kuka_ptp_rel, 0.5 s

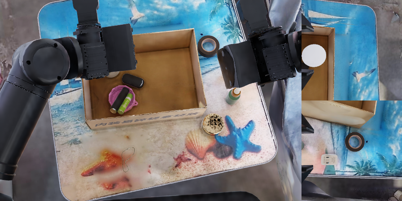R joints -16 -21 5 -91 -80 88 -56, 450 -242 121, 28 3 -96, 8 -100 -1, 52. L joints -40 19 -45 -77 97 54 66, 535 80 154, 42 -2 -91, -6 -100 0, 64. Camera 164 36 985, 27 -6 -96, -20 -98 0

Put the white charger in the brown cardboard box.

R: PTP_REL {A1 -11.42, A2 -1.82, A3 15.64, A4 17.05, A5 5.36, A6 -6.45, A7 14.84}
R: GRIP(49.7)
L: PTP_REL {A1 18.76, A2 19.03, A3 10.95, A4 -30.90, A5 13.59, A6 -0.66, A7 11.24}
L: GRIP(64.6)
